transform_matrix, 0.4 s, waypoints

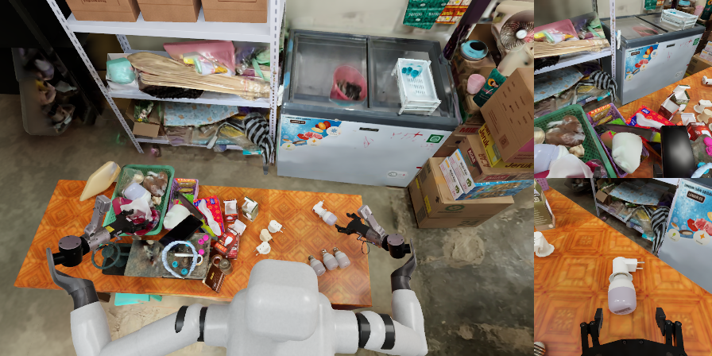R 464 -276 80, 59 62 -51, 71 -70 -3, 71. L 360 525 295, 70 -44 -57, -51 -86 3, 71. Camera -84 33 1384, 50 2 -87, 4 -100 0
right matrix: 0.376 0.714 0.591 0.464 0.347 -0.700 0.624 -0.276 0.859 -0.029 -0.511 0.080; gripper: 0.071
left matrix: 0.504 -0.513 0.695 0.360 -0.268 -0.858 -0.438 0.525 0.821 0.034 -0.570 0.295; gripper: 0.071

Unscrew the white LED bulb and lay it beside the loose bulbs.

right matrix: 0.380 0.744 0.550 0.468 0.376 -0.668 0.643 -0.281 0.845 -0.037 -0.533 0.074
